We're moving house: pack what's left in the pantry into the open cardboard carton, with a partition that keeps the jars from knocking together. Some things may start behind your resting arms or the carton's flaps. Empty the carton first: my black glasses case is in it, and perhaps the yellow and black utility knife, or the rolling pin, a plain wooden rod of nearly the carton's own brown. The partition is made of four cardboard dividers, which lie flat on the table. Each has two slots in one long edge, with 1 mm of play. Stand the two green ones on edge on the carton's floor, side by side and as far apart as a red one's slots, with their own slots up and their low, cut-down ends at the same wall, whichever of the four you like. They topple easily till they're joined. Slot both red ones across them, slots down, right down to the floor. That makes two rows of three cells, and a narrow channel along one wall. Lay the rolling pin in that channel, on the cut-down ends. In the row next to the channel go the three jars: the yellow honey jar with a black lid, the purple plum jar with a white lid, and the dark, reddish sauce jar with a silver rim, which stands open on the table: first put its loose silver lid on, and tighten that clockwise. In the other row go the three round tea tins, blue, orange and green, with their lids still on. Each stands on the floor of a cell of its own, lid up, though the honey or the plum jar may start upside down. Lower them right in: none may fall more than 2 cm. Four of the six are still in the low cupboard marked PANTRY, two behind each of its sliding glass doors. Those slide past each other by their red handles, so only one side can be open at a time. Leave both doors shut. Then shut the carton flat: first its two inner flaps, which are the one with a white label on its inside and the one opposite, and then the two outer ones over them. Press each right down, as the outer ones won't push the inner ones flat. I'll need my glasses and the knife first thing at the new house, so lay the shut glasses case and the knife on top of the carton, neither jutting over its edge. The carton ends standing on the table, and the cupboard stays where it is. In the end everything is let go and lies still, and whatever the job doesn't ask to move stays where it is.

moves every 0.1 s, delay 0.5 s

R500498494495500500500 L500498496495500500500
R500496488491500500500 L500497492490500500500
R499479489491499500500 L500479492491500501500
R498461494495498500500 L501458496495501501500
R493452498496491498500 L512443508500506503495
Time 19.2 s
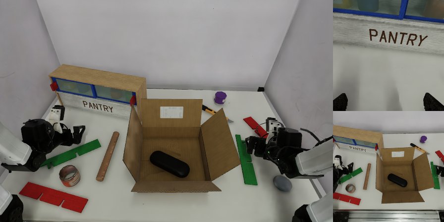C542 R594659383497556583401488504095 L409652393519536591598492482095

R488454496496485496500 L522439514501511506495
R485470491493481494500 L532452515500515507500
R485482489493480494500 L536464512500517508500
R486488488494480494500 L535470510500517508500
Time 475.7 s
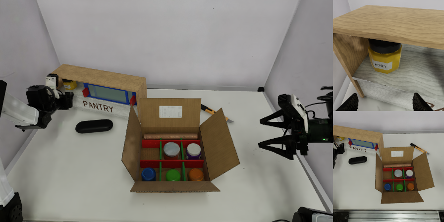C542 R565602342416543532465500406085 L389640432500526597600499500068

hold
hold
L501502508498500499500
L500503516
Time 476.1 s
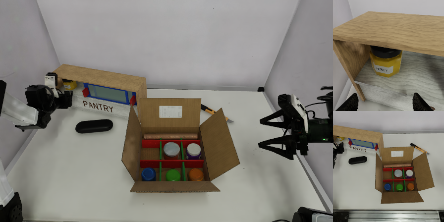C542 R565602342416543532465500406085 L389639433500525597600500500068

L500504523
L500507524496499499500
L501510523495499499500
L502509522495499499500
L501509515496499499500
L502509512496500499500
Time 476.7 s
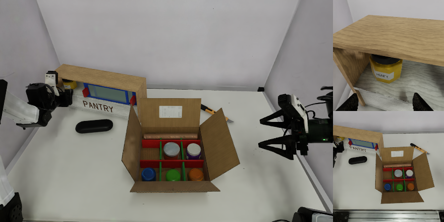C542 R565602342416543532465500406085 L389638436500523597600500500068

L503510509496499499500
L503508510496499499500
L503507508496499499500
L503506507497499499500
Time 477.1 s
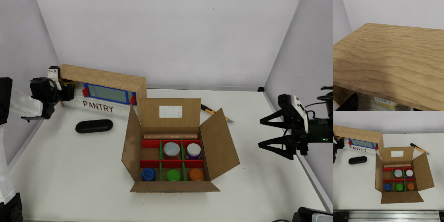C542 R565602342416543532465500406085 L388637445500523597600500500068

L502506507497499499500
L502506507
L502506507497499499500
L503505504497499499500
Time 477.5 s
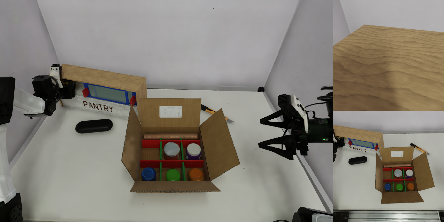C542 R565602342416543532465500406085 L388638448500523597600500500068

L503506501497499499500
L502507499497499499500
L501507499497499499500
L502507499497499499500
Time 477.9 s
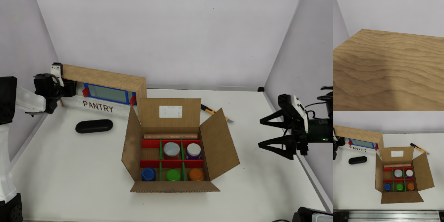C542 R565602342416543532465500406085 L388638451500523597600500500068

L502507499497499499500
L501506499497499499500
L501504499
L500502500
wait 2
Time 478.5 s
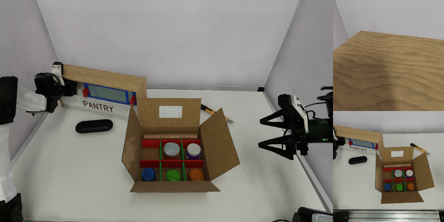C542 R565602342416543532465500406085 L388638452500524597600500500068

hold
L500499500501500500460
L501499500501500500460
L500500500501500500460
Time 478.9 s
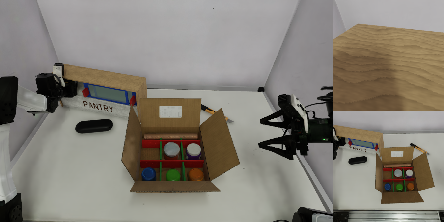C542 R565602342416543532465500406085 L388639452500526597600500500068

L500499500501500500460
L500499500501500500460
hold
hold
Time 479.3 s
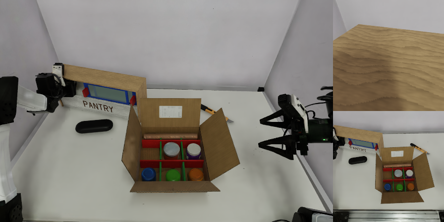C542 R565602342416543532465500406085 L389639452500526597600499501058

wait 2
L500496491
L500492482502500500490
L501492473
L500492465
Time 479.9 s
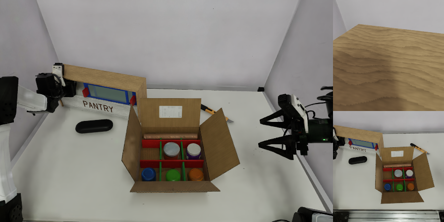C542 R565602342416543532465500406085 L389639452499526597600499501058

L500492461
L499492461
L501491460499501501490
L501491460
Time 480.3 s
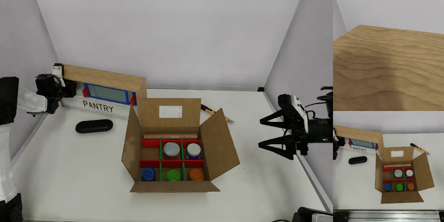C542 R565602342416543532465500406085 L389639450499523597600499501058

L503492457498504502490
L505494455498507503490
L511498456496512505490
L515497459496517508490
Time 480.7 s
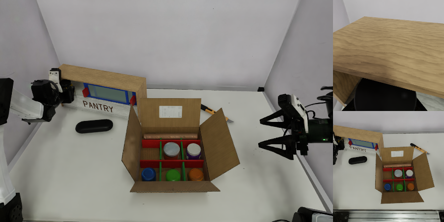C542 R565602342416543532465500406085 L389639440499524597600499501058

L520491464498522509490
L523489465499525510490
L527492464499528509490
L530496461499530509490
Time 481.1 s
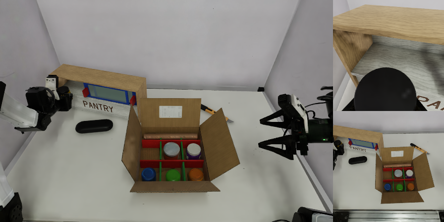C542 R565602342416543532465500406085 L392643426502530595600499498058

L532498458499531508490
L533498455499532507490
L533497452500532505490
L533496450501533503490
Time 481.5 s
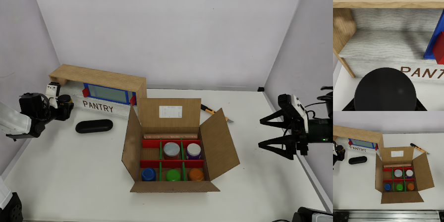C542 R565602342416543532465500406085 L397644417518535592598504480058

L525496460502526502490
L524498458502525500490
L525498455502525499490
L522497458502523498490
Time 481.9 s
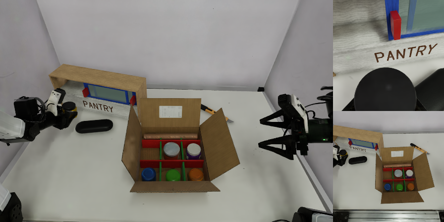C542 R565602342416543532465500406085 L405646406538540583589509455058

L523496455502524496490
L524497452502524495490
L522498451502523494490
L524498447502523492490
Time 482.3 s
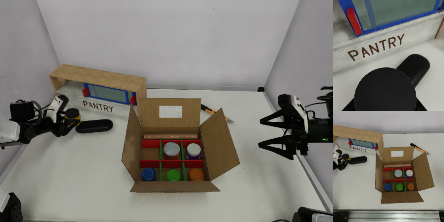C542 R565602342416543532465500406085 L410647398552541575579510440058

L524496445503523490490
L522496448503521489490
L521496447504521488490
L520496448506521486490
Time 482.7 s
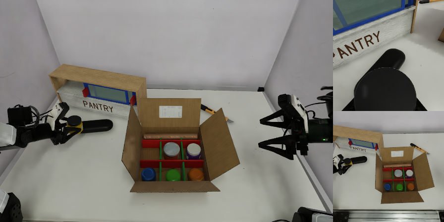C542 R565602342416543532465500406085 L416648386566541563566509425058

L517505455505517487490
L514513462504514488490
L510512473503510490490
L506511482503507492490
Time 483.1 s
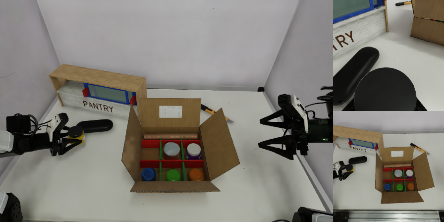C542 R565602342416543532465500406085 L420650376576537553555506417058

L504505488504505493490
L504504489503504493490
L504505487501504493490
L504503486500504493490
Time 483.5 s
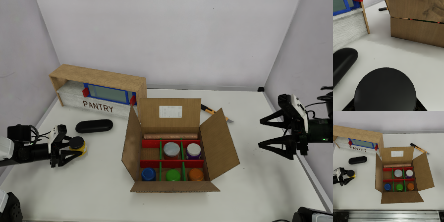C542 R565602342416543532465500406085 L423655366584532545546504411058

L504501487500504493490
L504498487500504493490
L504498486499504493490
L505499485498504492490
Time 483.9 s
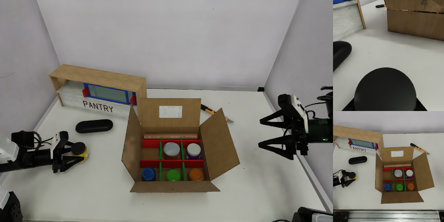C542 R565602342416543532465500406085 L424661366585531544545505411058

L505502483497504492490
L505501484496504492490
L504501484495503494490
L504501484494502495490
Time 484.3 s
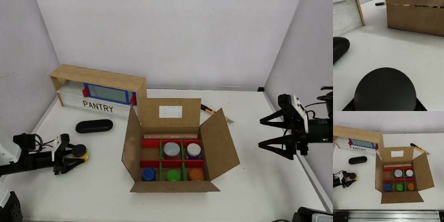C542 R565602342416543532465500406085 L424663366585530544545505411058

L504501484494502495490
L504501484494502495490
L504501484494502495490
L504501485495502495490
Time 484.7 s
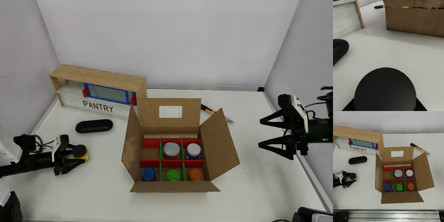C542 R565602342416543532465500406085 L424663366586528543543506410058

L503501487495502496490
L502500492497501497490
L501500495498501498490
L501500497
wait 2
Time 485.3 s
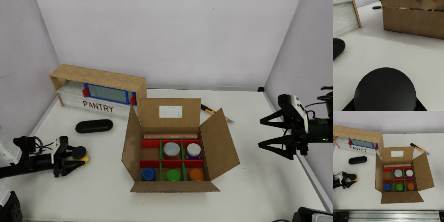C542 R565602342416543532465500406085 L425663363587527541542502409058

hold
hold
L500500500500500500523
L500500500500500500523
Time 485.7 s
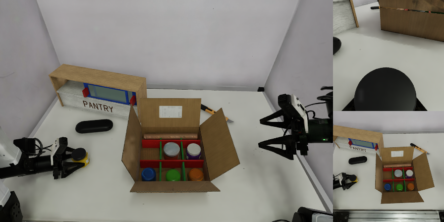C542 R565602342416543532465500406085 L425663362588526540542500409058

L500500500500500500522
hold
hold
hold
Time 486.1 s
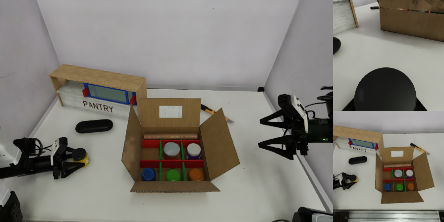C542 R565602342416543532465500406085 L425663362588526540542500409058

hold
L499505497494499505500
L498511492488499510500
L497510493485499517500
L495508497486499524500
L493506500486499529500
L493507498485499531500
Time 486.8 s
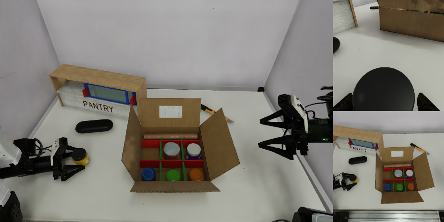C542 R565602342416543532465500406085 L425664361588526540542499409079

L491507498485498532500
L490506498485498532500
L489504499485497532500
L487502500486497532500
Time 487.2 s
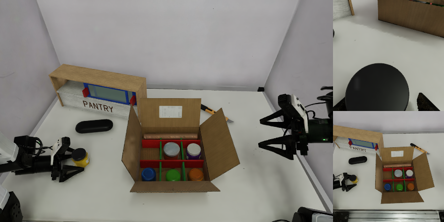C542 R565602342416543532465500406085 L425664359584540537543494410079

L486500501486496533500
L486499501487495533500
L486497501488495533500
L485495501489495532500
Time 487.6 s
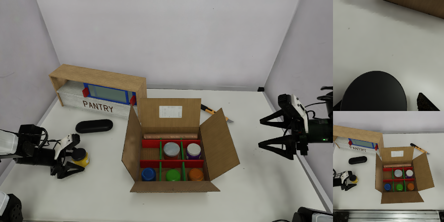C542 R565602342416543532465500406085 L425664359572563530542495409079

L485493501490495532500
L485493502490495531500
L487495501490496530500
L487496501490496528500
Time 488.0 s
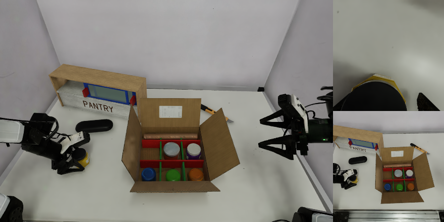C542 R565602342416543532465500406085 L424664359553583519541495409079

L488495501492496526500
L489494502494496523500
L491494504497497519500
L494494506499498516500
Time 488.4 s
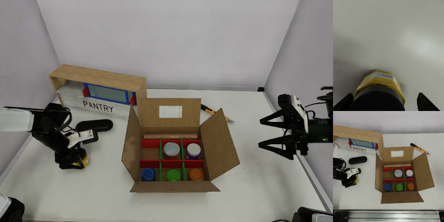C542 R565602342416543532465500406085 L424662359528595510541497409079

L495494508500499513500
L496494508501499510500
L495494507502498508500
L494494505503498507500
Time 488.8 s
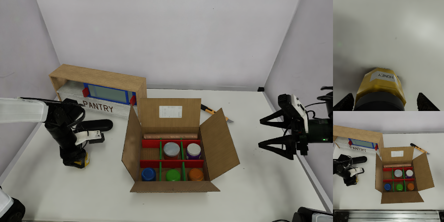C542 R565602342416543532465500406085 L424661359513599502542497409079

L495495506503499506500
L496494506503499506500
L496494506503499506500
L497495506503499505500
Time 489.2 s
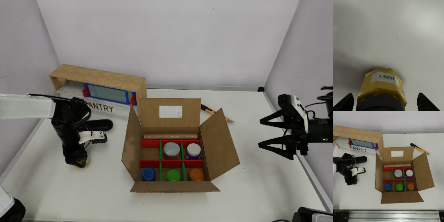C542 R565602342416543532465500406085 L424661360506600499541497409079

L497497505502499504500
L497499502
L498499501
hold
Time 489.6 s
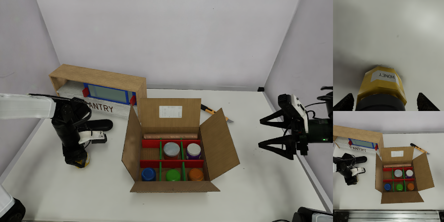C542 R565602342416543532465500406085 L424661360504600499542498409079

hold
hold
hold
hold
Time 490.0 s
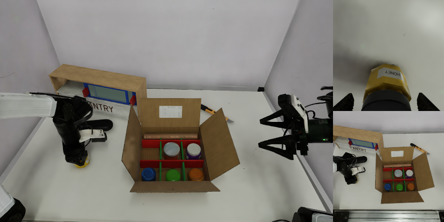C542 R565602342416543532465500406085 L423660361500600501543501410079

L501501500500500499460
L501501500500500499460
L501500500500500499460
L501501500501500499460
L500501501501500500460
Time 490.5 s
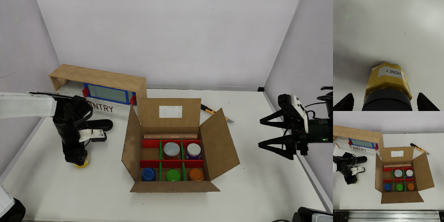C542 R565602342416543532465500406085 L423660361500600501543501410079

L500501501501500500460
L500500500
hold
hold
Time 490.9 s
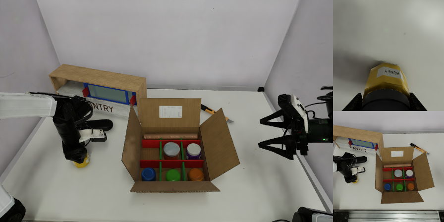C542 R565602342416543532465500406085 L423660361500600501543501410057

hold
L498484492497501501490
L496468486494502502490
L504449498499503500490
L513433513506504498490
L524427526514505495490
L529429529516505494490
L532433526516505493490
L533435524516505493490
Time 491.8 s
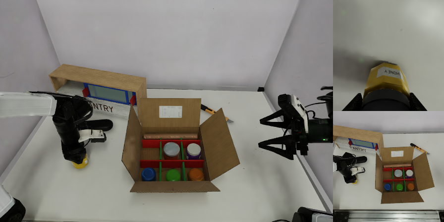C542 R565602342416543532465500406085 L423658360499600498543499410057

L535435522516504492490
L537436520516504492490
L540438516515505491490
L542441514513505490490
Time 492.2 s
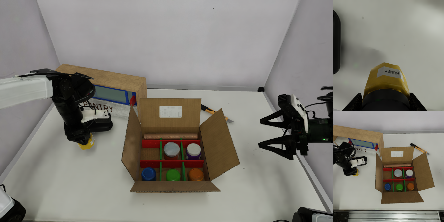C542 R565602342416543532465500406085 L432636370506599513537510408057

L548447508511507490490
L553451504509508489490
L553464498505508490490
L550476495502508492490
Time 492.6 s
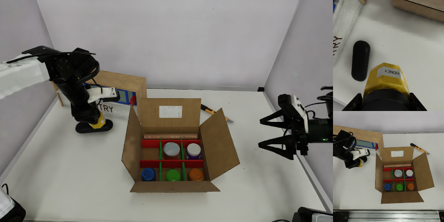C542 R565602342416543532465500406085 L443619375515595527533521408057

L547485493499508493490
L544499491496508496490
L542509489494508499490
L539516487492507501490
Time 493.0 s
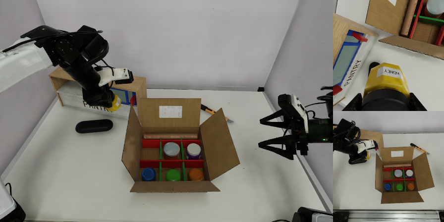C542 R565602342416543532465500406085 L460602377527589537526531409057

L531524487491506504490
L525529487490505506490
L517529488490504507490
L513531488490503508490
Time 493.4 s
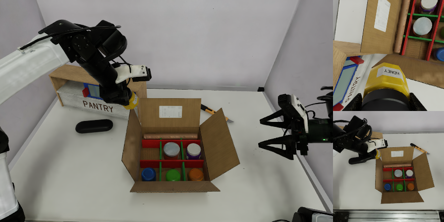C542 R565602342416543532465500406085 L473602375532589532519528406057

L510532488490503509490
L507524489492502507490
L505524490492502508490
L503525491493502509490
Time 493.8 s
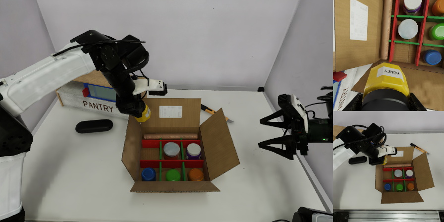C542 R565602342416543532465500406085 L481611371526594522511520403057

L501527492493501510490
L499528492493501511490
L498520495495501508490
L500513499497500505490
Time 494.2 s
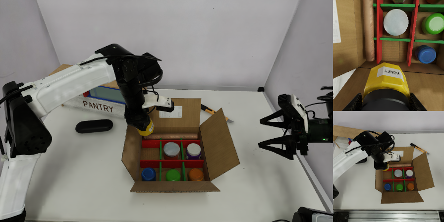C542 R565602342416543532465500406085 L484623367516598512506511401057

L501508502498500503490
L503508503499500503490
L503508503
L502507502
